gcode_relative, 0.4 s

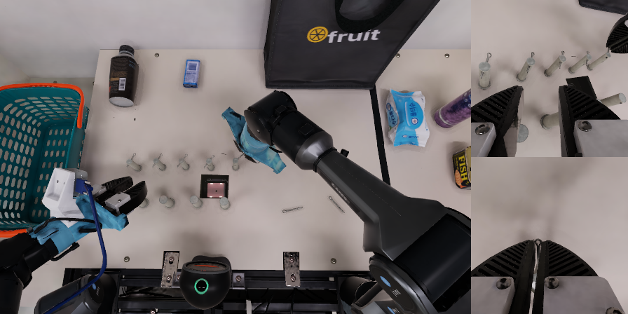R 310 -41 70, 11 13 -99, -70 -70 -16, 5. L 218 196 112, 63 -51 -58, -31 -86 41, 32. Camera 107 -24 691, 29 1 -96, 1 -100 -1

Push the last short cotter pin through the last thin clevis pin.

T1 G91 G1 X-3.1 Y3.6 Z0.0 A-0.1 B0.1 C0.6 S1.0
T2 G91 G1 X0.0 Y0.0 Z0.0 A0.0 B0.0 C0.0 S33.1
